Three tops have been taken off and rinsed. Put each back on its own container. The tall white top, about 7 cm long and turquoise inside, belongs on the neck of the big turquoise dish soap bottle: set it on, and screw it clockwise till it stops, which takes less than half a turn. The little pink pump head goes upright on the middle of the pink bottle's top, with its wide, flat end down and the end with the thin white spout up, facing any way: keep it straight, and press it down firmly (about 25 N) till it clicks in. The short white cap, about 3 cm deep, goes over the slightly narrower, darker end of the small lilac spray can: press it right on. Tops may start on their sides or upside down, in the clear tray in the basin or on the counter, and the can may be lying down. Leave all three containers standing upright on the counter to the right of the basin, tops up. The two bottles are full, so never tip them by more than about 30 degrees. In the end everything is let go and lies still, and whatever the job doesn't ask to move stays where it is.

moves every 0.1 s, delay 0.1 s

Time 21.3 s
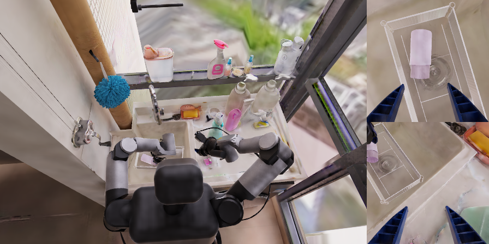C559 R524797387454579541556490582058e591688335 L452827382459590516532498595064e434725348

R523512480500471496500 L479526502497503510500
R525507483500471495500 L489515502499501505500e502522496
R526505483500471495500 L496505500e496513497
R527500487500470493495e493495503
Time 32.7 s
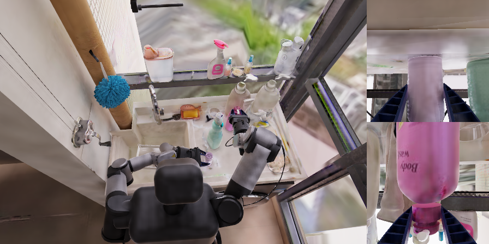C559 R583774441503536593400501503041e579690345 L540808370584553507490503600050e424760334

hold
hold
R499503498
R500505497498500500490
R501508497
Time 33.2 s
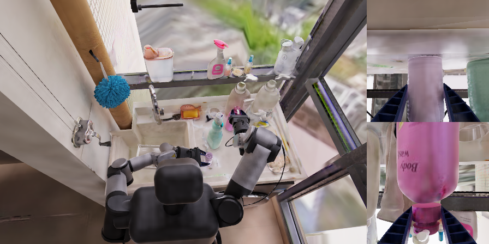C559 R583774441503537593400501503041e579690344 L540808370584553507490503600050e424760334

R501509496
R501511495497500500490
R501514494496501500490
R502516493496501500490
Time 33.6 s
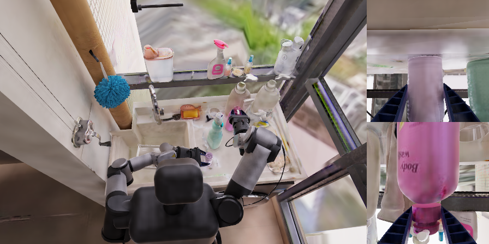C559 R583774441504537593400501504041e579690344 L540808370584553507490503600050e424760334

R501517492496500500490
R502519490495500500490
R503522489494500500490
R503524488494500500490
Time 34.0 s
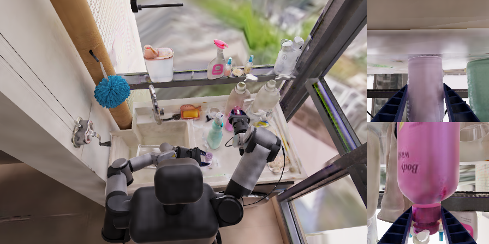C559 R583774441503536593400501503041e579691345 L540808370584553507490503600050e424760334

R503525487493501500490
R504527486492501500490
R503525487493501500490
R503527486492500499490
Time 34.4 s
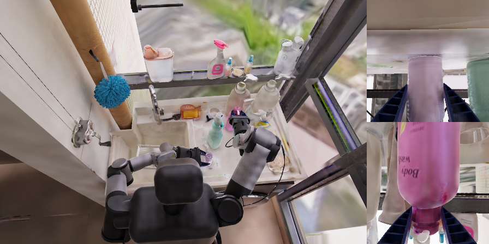C559 R583776441504537593400501504041e579691345 L540808370584553507490503600050e424760334

R503530484492500499490
R504532483491501500490
R500500500500500500490
R500500500
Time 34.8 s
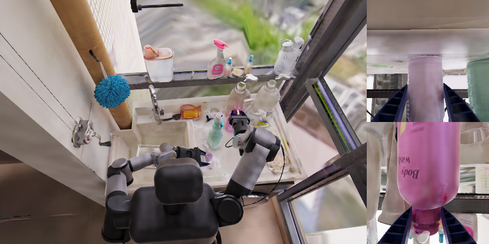C559 R583776441504537593400501504041e579692345 L540808370584553507490503600050e424760334

R500503498
R500503498
R500500499
R500498501
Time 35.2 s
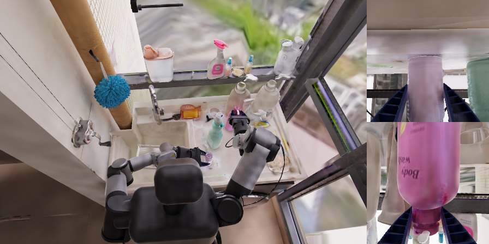C559 R583776441504537593400501503041e579691345 L540808370584553507490503600050e424760334

R500498501
hold
hold
hold
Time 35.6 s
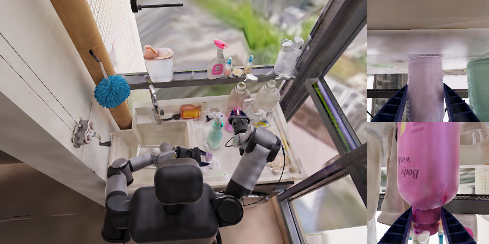C559 R583776441504538592400501503040e579691345 L540808370584553507490503600050e424760334

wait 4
R500499500500500500522 L500500500500500500522
R500499500500500500522 L500500500500500500522
R500499500500500500517 L500499501500500500517
L501497502
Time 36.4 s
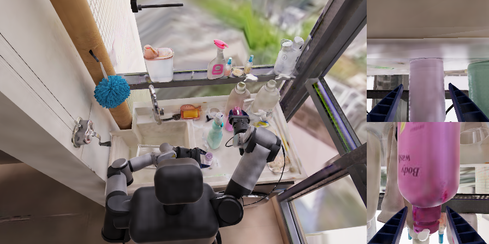C559 R583775441504538593400501503060e579690345 L540809369584554506491503600069e424760334

L501497501
L501498501
L501498501
R500495487 L490492500
R499490473 L478485498
R503494465497502502500 L470484501500498501500
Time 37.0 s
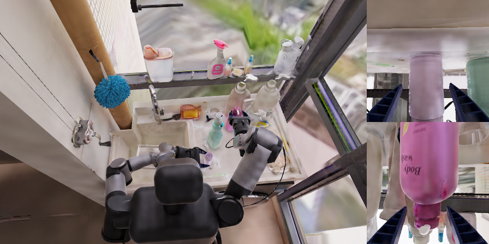C559 R583774437504538592400502503061e580688343 L537806370584553507491502600070e422759334

R506500463493504503500 L469486504499497503500
R516513457489507504500 L467491516499494506506
R522524452486509505500 L466494527499491509506
R528532447481512507500 L472495525499492509505
